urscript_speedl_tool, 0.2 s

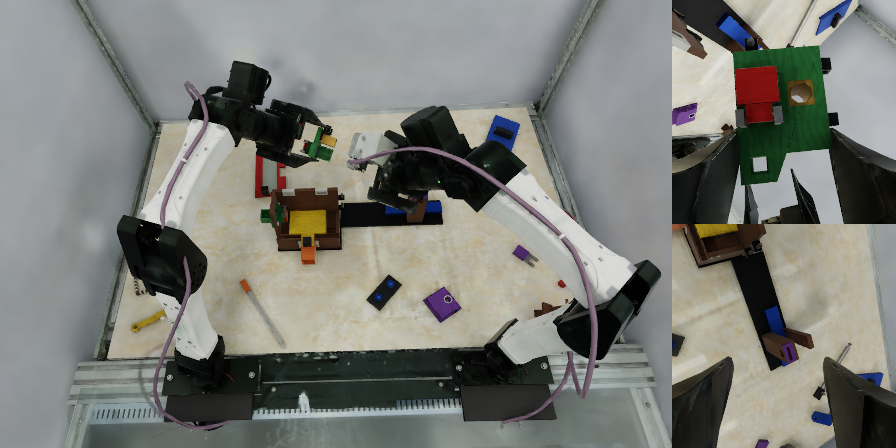R 84 665 486, -50 69 52, 29 -43 85, 70. L -69 678 596, 55 73 41, 30 -63 72, 65. Camera 963, -3 86 51, 100 4 0

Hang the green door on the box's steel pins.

speedl(in_tool([0.083, 0.112, -0.066, -0.34, 0.70, -0.25]), a=5) # right
rq_move(58) # right
speedl(in_tool([-0.183, -0.006, -0.027, 0.02, -0.20, -0.14]), a=5) # left
rq_move(187) # left
